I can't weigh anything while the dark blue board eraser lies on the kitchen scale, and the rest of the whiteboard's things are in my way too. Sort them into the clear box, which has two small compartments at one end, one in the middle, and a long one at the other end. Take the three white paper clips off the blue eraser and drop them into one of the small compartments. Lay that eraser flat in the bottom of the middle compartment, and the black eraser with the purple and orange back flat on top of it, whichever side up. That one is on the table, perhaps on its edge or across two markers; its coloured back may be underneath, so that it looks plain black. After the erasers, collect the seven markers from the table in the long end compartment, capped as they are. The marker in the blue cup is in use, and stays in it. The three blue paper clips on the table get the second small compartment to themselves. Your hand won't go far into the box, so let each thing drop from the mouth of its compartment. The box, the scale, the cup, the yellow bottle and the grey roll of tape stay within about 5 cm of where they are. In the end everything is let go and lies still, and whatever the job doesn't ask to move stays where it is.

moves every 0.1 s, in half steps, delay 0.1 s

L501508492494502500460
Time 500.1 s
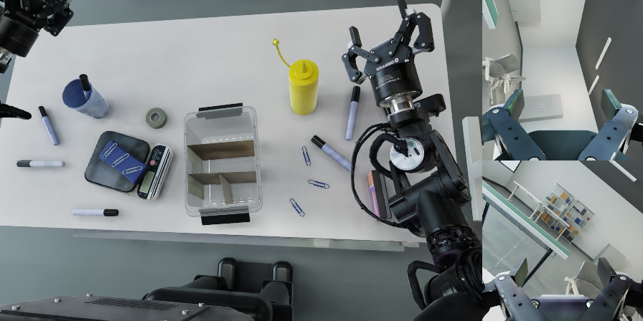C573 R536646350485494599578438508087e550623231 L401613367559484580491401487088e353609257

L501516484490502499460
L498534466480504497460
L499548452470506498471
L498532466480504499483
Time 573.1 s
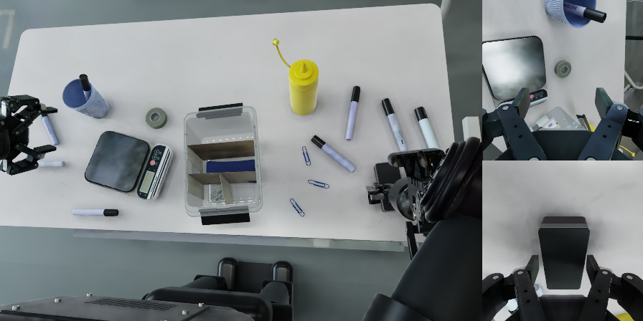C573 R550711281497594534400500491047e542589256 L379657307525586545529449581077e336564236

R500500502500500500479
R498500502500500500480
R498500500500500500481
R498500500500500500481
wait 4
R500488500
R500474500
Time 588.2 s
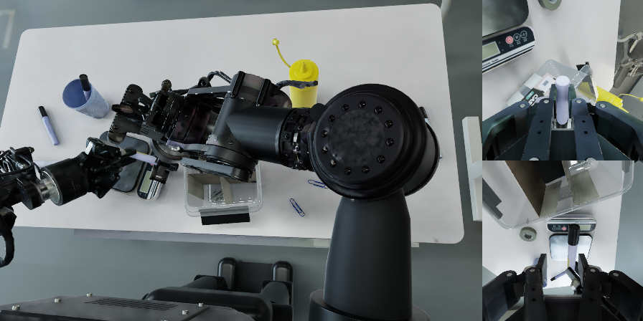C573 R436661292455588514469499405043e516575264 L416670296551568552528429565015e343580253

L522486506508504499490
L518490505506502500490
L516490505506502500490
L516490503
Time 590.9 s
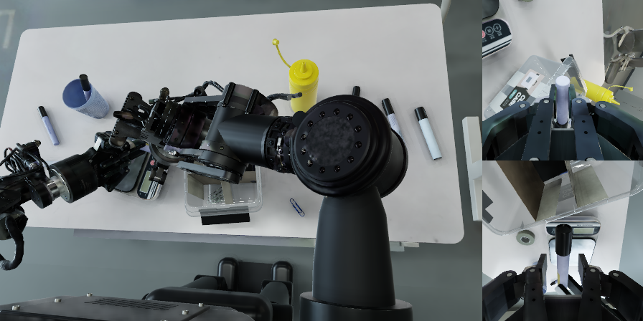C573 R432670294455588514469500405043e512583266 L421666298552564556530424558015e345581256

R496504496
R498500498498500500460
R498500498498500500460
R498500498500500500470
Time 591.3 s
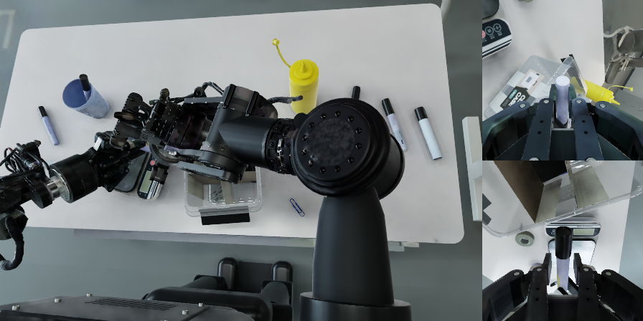C573 R432670294455588514469499405016e512585266 L421666298552564556530424558015e345581256

R496500498500500500485
R498500498500500500485
R498500498500500500485
hold
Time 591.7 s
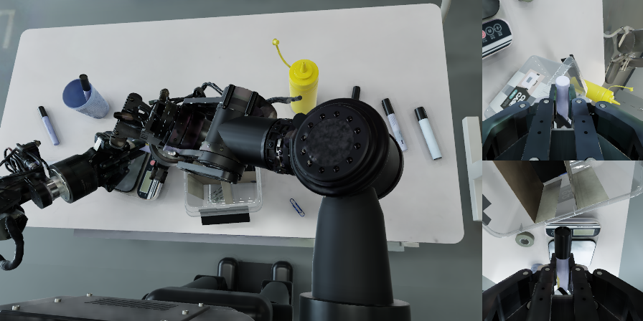C573 R432670294455588514469499405016e511585266 L421667298552564556530425558015e345581256

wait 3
L502500500500500500525
L502500500500500500525
L500500500500500500521
L498500502500500502505
hold
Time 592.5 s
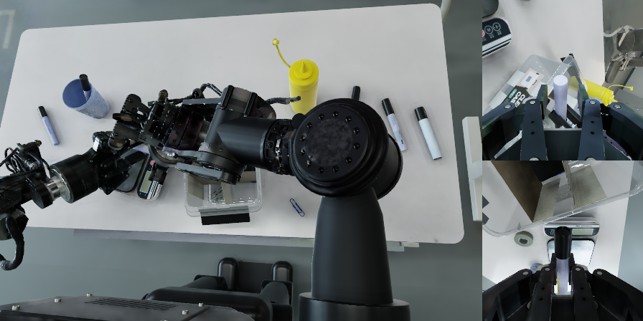C573 R431670293455588514469499405016e511585266 L422666298552564556530424558038e345581256

hold
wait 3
R511504509502496498490 L493494492
R521508515504492496490 L489486487
R542514527508488493490 L469478486
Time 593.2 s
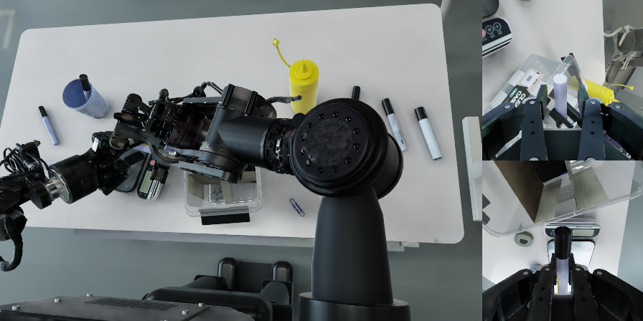C573 R433671294456589513472501404016e512584266 L421665296552565556531425558038e344579254

R556518534509482491490 L455472489498498504500
R548516529508488493490 L462478495498496504500
R544516529508488493490 L455480509497496508500
R550520531507482491490 L437486516493498515500
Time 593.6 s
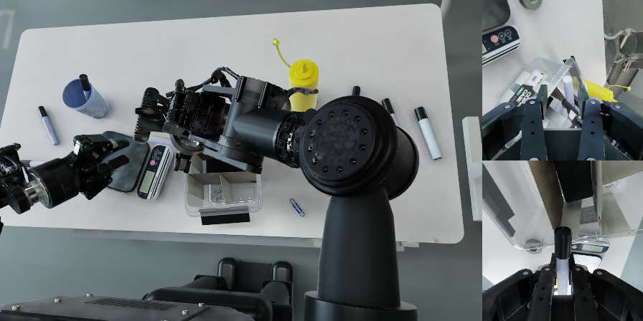C573 R442674300458590514483507402016e514583265 L413662294549568554533428561038e339574247

R559520536509482489490 L428482529497496514500
R552518533509484491490 L428484533497496514500
R548520529507486491490 L426488531493496517500
R546522527505488492490 L426486533493496517500
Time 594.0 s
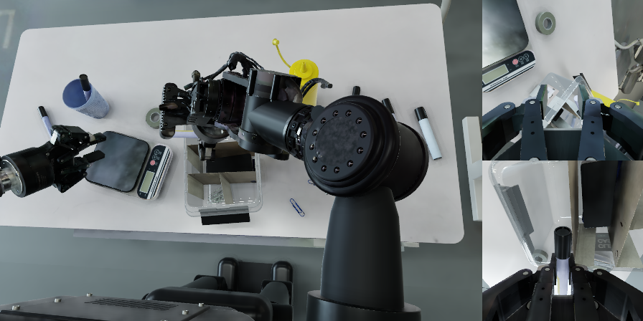C573 R452678307462591515496514401016e515583265 L400660299541576550540436565038e337568241

R531518518504492494490 L448488526499496510500
R519518509502494498490 L453490523499496510500
R512518503502494498490 L451496517495498510500
R512520503 L453492521497498510500
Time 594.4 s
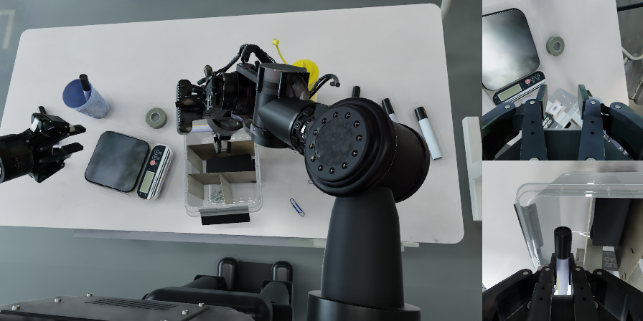C573 R458681310464592515502517401016e515584265 L390658303534581548544441568038e336566237

R508516501500496498490 L461494517497498508500
R508514499 L469496514498498506500
R506512500 L475496512498498506500
R502510498 L478498507
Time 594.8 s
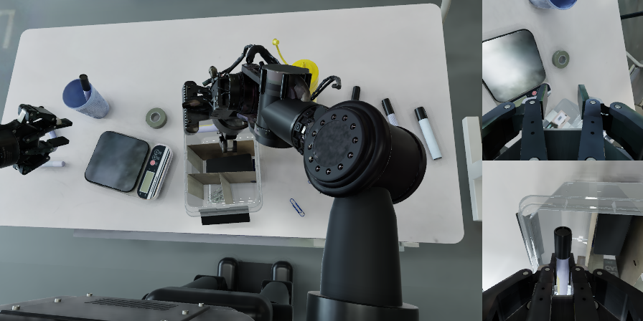C573 R459683311465592515503517402016e515586265 L383658305529584547546445570038e335565236

R500510498 L482496507498498504500
R500510496 L482498507
R500510496 L484498507500498504500
R500508496 L484498507
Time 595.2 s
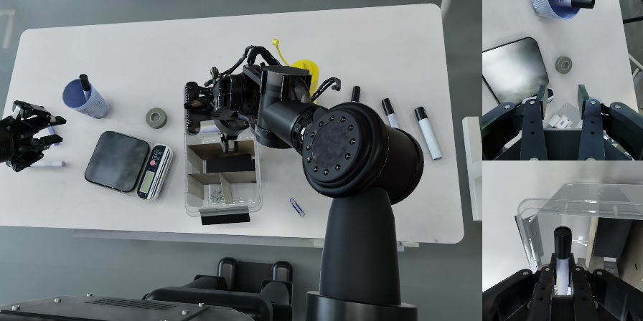C573 R459684311465592515503517402016e515586265 L381657307527585546546447571038e335565236

R500506498 L486498505498500504500
R500506498 L490500503
R500504498 L496500502
R500504496
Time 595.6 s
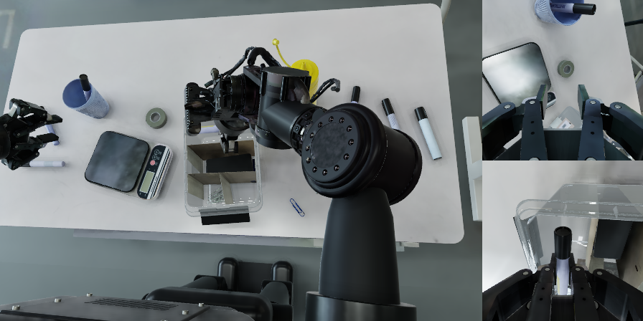C573 R459685311465592515503517402016e514587265 L379657307525585545547448571038e336565236

R500504498
hold
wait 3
L500486500
L500472500
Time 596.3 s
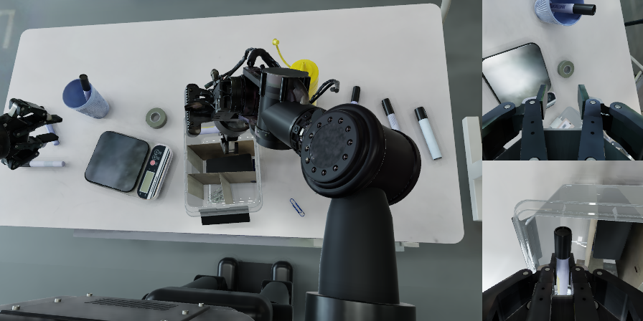C573 R459685311465592515503517402016e514587265 L379656307525586545548449571038e335564235

L500444502
L500424502
L502432506
L502450506
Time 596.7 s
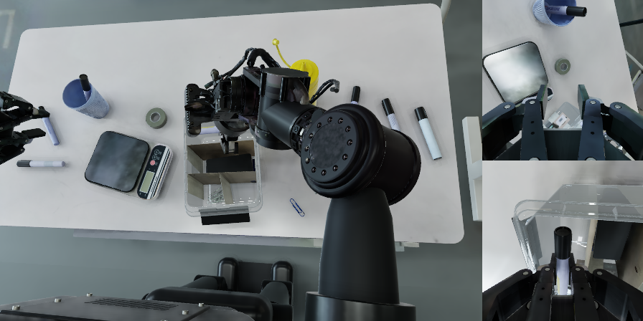C573 R459685311465592515503517402016e514587265 L378645307525586545548449572038e334563231

L502476502
L502490502
hold
hold
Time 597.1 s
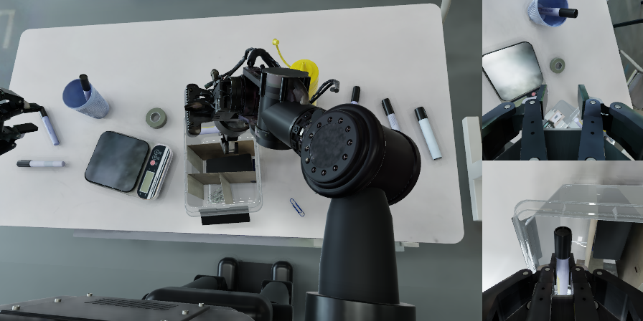C573 R459685311465592515503517402016e514587265 L379642307525586545548449571038e334563230

L494500504e500502500
L479508519503502508500e503502510
L457520539505504518500e506506526
L443534552506508526500e511510539
L432550559504510532500e513518549
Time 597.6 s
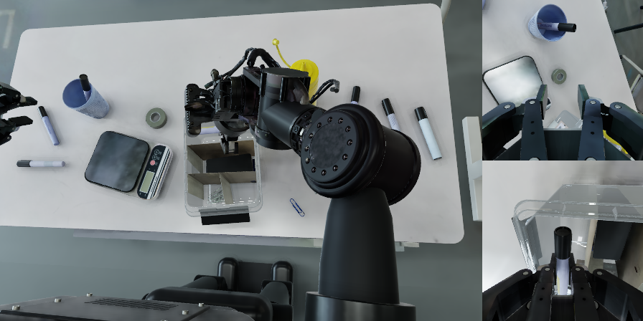C573 R459685311465592515504517402016e514587265 L371645314517586548555451568038e335564234

L428564561502514536500e516530557
L428578557500516536500e518544559
L429594547496516534500e518558559
L432610533492516533500e518572553
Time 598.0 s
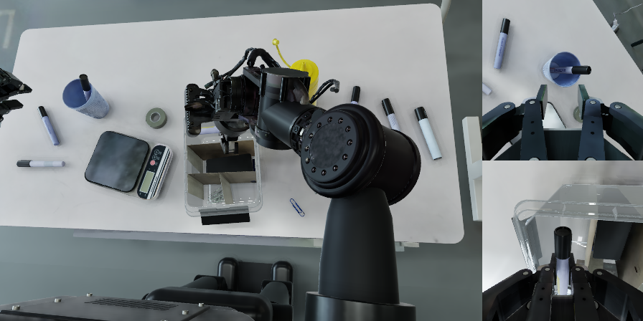C573 R459685311465592515504517402016e514587265 L355658327499587549573467560038e338572244

L435622514488516531500e517584545
L439628494486512527500e516588533
L444628476484510523500e515588521
L449622463481508519500e515584511
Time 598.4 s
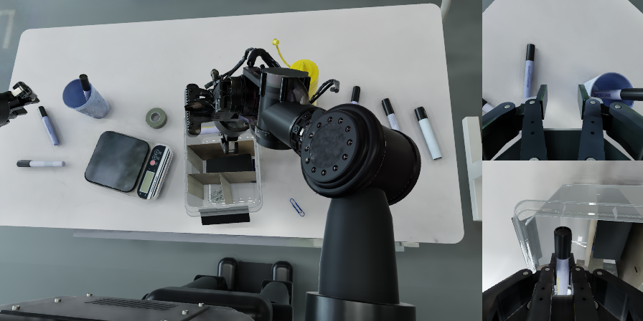C573 R459685311465592515504517402016e514587265 L342681329485589543583488554038e341587251

L457606457483504515500e512572503
L469582458487502511500e510554497
L482552469490502505500e506534496
L495522486e502514498
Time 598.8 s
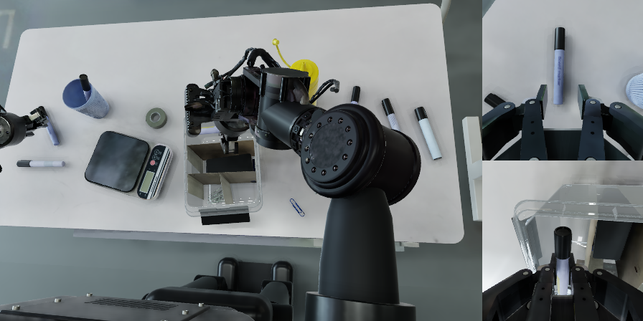C573 R459685311465592515504517402016e514587265 L335697322479591535585500552038e343598252

L500506496
hold
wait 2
L502508500
L500512500
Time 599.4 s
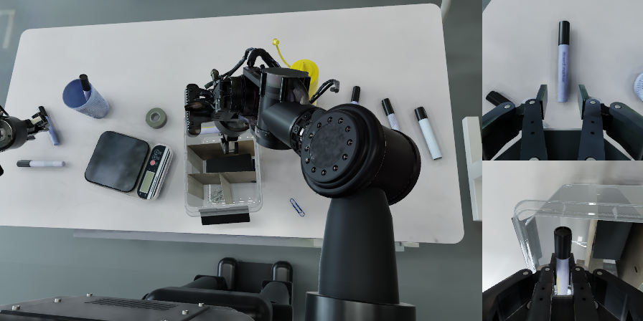C573 R459685311465592515504517402016e514587265 L335698321479592534585500552038e343600252

L500518500
L500518500
L500518498
L498516498
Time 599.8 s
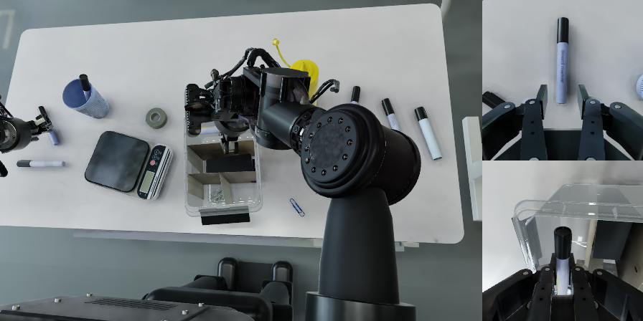C573 R459685311465592515504517402016e514587265 L335701321479591535585499552038e345602252

L498512498
L500512498
L500514500e511500509
L500510498e509498509
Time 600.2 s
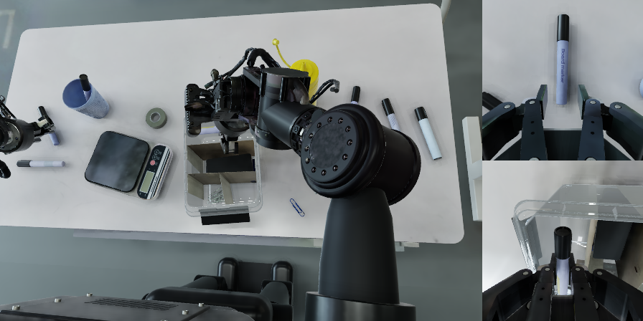C573 R459685311465592515504517402016e514587265 L335704321479592534585500552038e346603253

hold
hold
hold
hold
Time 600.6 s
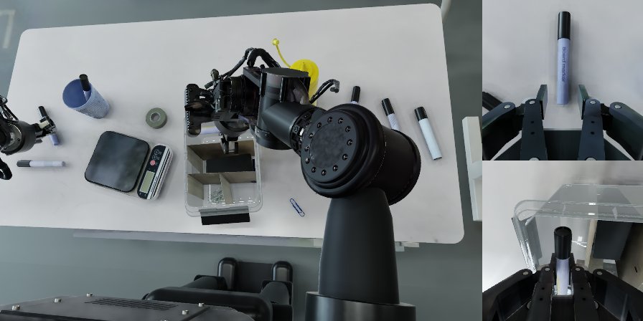C573 R459685311465592515504517402016e514587265 L335704321479592534585500552038e346603254

R500500500500498500514 L500506502
R500500500500498500513 L500512500
R500500500500500500511 L500514498
L500516496
L500516498
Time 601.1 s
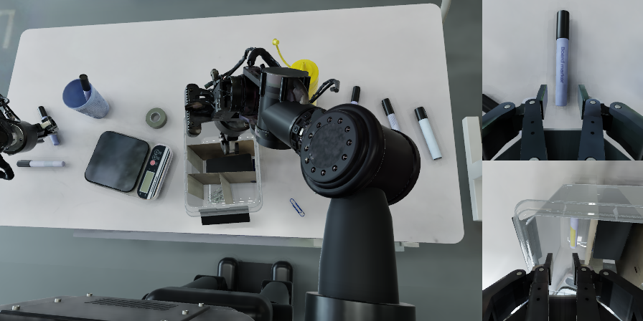C573 R459685311465592514504517402027e514587265 L335706322479591535585499552038e348604254

L500518498
L498518498
L500518496
L500516496
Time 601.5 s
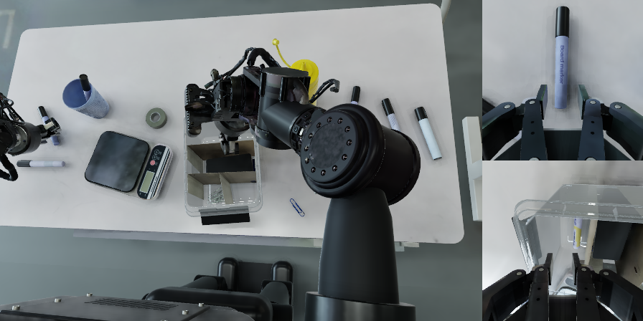C573 R459685311465592514504517402027e514587265 L335709322479591535585499552038e349607255

R502494500 L500516496
R502490500 L498518496
R502490504 L500516496
R502486504 L500508496
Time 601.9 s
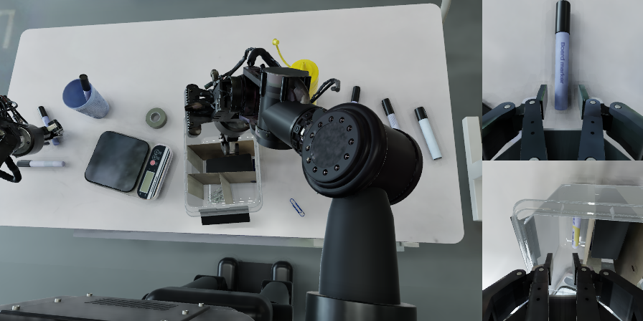C573 R459685310465593514504517402027e515586265 L335712322479591535585499552038e351609255

R502484502 L500504498
R502480502
R502482502
R502482502 L498502496500500502462
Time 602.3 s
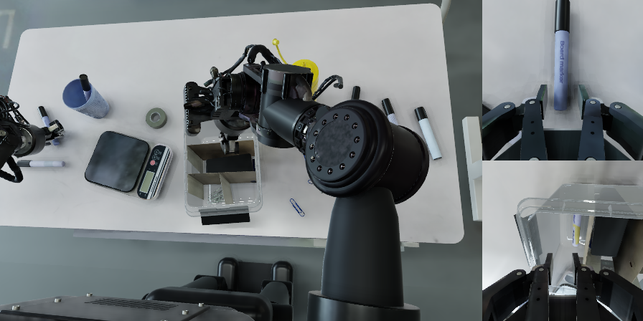C573 R460682310465593514504517402027e515584265 L335712322479591535585500552038e351609255

R502484502 L500502498500500502462
R500488502 L498500498500500500474
R500494502 L498500498500500500486
R498496502 L498500500500500500486
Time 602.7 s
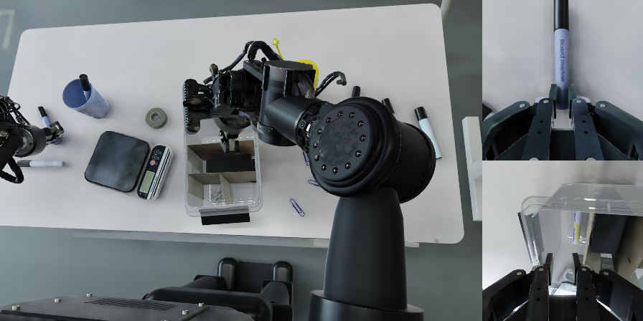C573 R460680310465593514504517402027e516583265 L335712321479591535585500552015e351609255

R500496502 L498500500500500500486
R500496502
R500496502
hold
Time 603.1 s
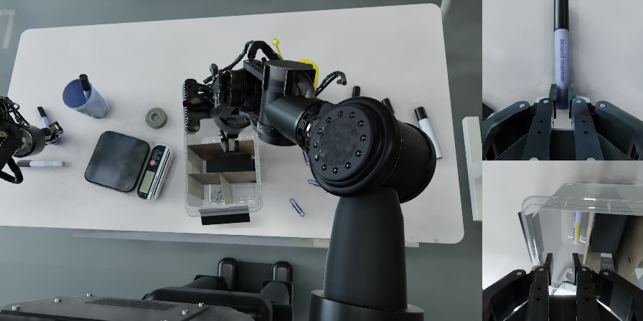C573 R460680310465592514504517402027e516583265 L335712321479591535585500552015e351609255

hold
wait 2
R494494494502496500517 L500490500
R487488491502490502517 L502480500
R477476486506482506511 L506452500502506498490
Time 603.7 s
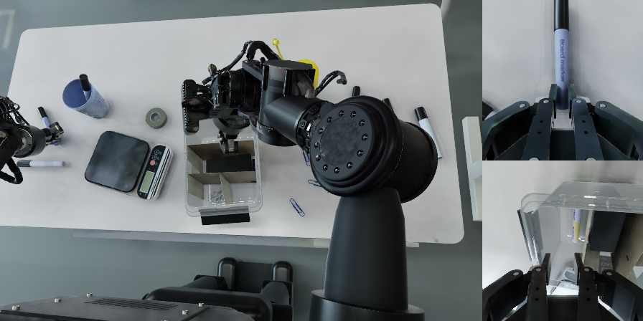C573 R459679309464592514507518402041e516582265 L335711321479592534586500552015e349607254

R471468480509476507500 L510432497502512494490
R477476484506482506500 L502444500502510498490
R479478487506484506500 L502444498502512498490
R477474484507480508500 L516436493501518492490
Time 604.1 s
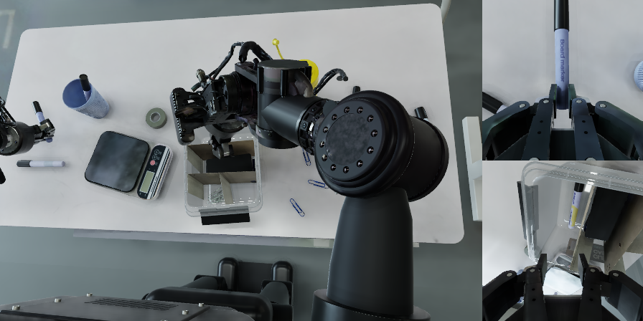C573 R454674305458590512520522405043e517578265 L338701319485592536590497544015e343598251

R473470480509478507500 L516424495503520490490
R473470480509478507500 L514424495503520492490
R471470480509478507500 L516424495506522494490
R473470482511478507500 L518424495506522494490
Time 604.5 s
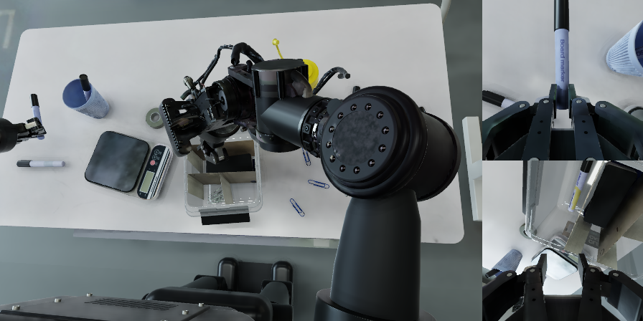C573 R448668301452587510533529410043e518575264 L343687318497592539595491529015e337589246

R483480489506486506500 L510452497504512496490
R481480489506486506500e494480496 L512450499504512496490
R475474484509482507500e492476497 L524440492504520494490
R472472478511480507500 L526430494505520492490
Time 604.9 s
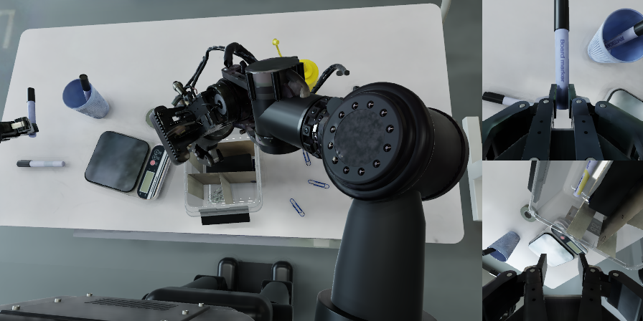C573 R443663298446584509542535416043e518572263 L347676316506592540598487516015e334582240

R472472476513478507500 L537442487506520494490
R470468478513476509500 L551452483504524494490
R473470480511480509500 L551464481502522494490
R475474484511484507500 L551474481504518496490
